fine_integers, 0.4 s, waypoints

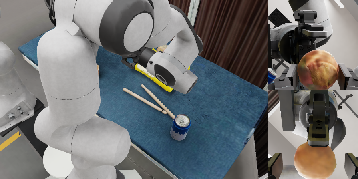R 404 -29 253, 4 100 1, -69 3 -72, 70. L 404 -7 247, -23 -95 22, -67 32 67, 44. Camera -134 -541 889, 47 40 -78, 65 -76 0
40358,-2917,25349,-14634,6173,5675,6981,40389,-750,24704,11839,-6836,4798,4367

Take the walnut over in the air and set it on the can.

40341,-2256,24871,-14784,6287,6000,7000,40366,-751,24694,11840,-6828,4792,381
